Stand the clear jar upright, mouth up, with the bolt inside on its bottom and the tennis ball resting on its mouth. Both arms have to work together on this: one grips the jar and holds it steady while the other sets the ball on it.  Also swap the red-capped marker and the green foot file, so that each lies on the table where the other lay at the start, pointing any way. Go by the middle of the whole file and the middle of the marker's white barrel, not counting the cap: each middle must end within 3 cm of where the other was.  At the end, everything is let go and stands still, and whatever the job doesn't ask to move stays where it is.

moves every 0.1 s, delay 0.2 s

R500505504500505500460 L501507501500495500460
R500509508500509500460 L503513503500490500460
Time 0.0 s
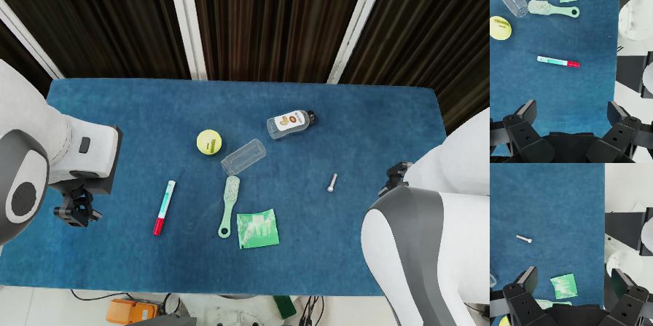C568 R558646278499600496491496400085e550559163 L436644291502600498494498400085e426558175

R500517514500517500460 L505525505500483500460
R501525519500522500464 L507536506500477500472
R500532522499526500479 L508544506499474500487
R500537523498527501489 L508547506498473501500
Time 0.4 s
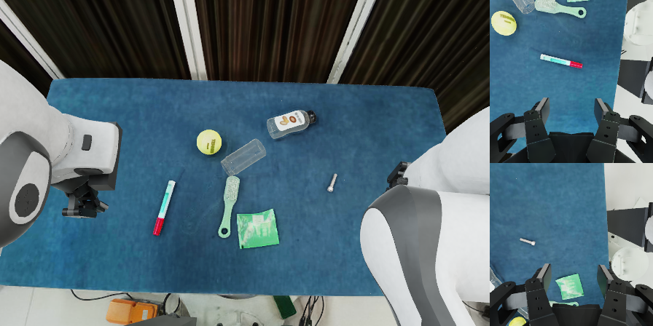C568 R559646280499600498482498402049e550558164 L436646293503600500504500400050e426558176

R500538523498528501500 L508547506498472501500
R500537524498528502500 L508546506498472501500
R500535524499528502500 L508545506498471500500
R500534524499528501500 L507545506499472500500
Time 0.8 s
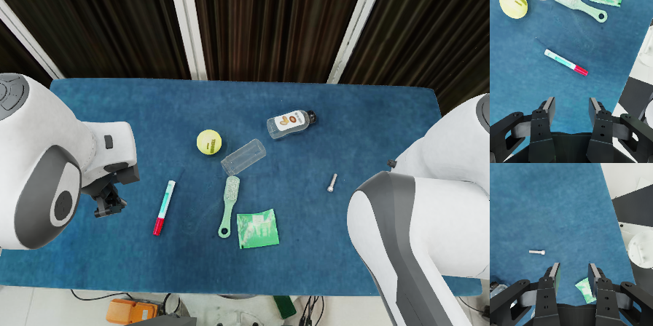C568 R559654287500600499457499410033e548555173 L438657295502600501530500405042e429556181

R500532524499528501500 L507544506499472500500
R500531525499528501500 L507544506499472500500
R499531526499528502500 L507545506498471500500
R500531527499528502500 L507545506498471500500
